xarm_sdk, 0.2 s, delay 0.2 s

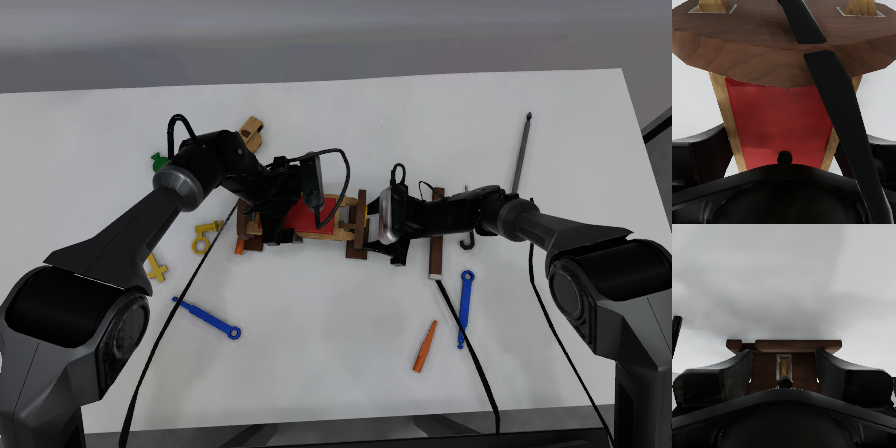R 414 -40 23, 9 78 -62, -99 11 -1, 60. L 426 78 70, -4 -38 -93, 100 -10 0, 80. Camera 177 18 774, 31 -1 -95, -3 -100 0
right.set_servo_cartesian([413.5, -39.9, 23.4, -179.5, 52.0, -96.0])
right.set_gripper_position(514)
left.set_servo_cartesian([425.8, 77.6, 69.7, -179.8, 22.2, 84.3])
left.set_gripper_position(685)

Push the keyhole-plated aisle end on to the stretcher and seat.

right.set_servo_cartesian([414.6, -31.8, 24.0, -179.5, 52.1, -96.1])
right.set_gripper_position(400)
left.set_servo_cartesian([426.1, 79.5, 69.7, -179.9, 22.2, 84.2])
left.set_gripper_position(589)
